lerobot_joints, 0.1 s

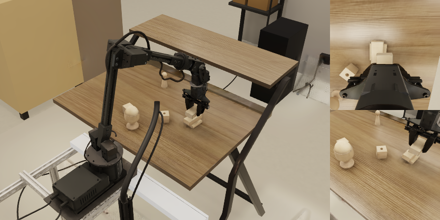R joints -11 14 14 2 61 -11, 323 -66 73, 2 0 -100, -3 -100 -1, 28. Camera -478 -615 792, 61 52 -60, 64 -77 0
{"j1.pos": -11.1, "j2.pos": 13.9, "j3.pos": 13.6, "j4.pos": 2.0, "j5.pos": 61.1, "j6.pos": -11.0, "grip.pos": 56}

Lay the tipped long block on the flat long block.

{"j1.pos": -7.5, "j2.pos": 18.4, "j3.pos": 9.6, "j4.pos": 2.1, "j5.pos": 61.0, "j6.pos": -4.9, "grip.pos": 34}
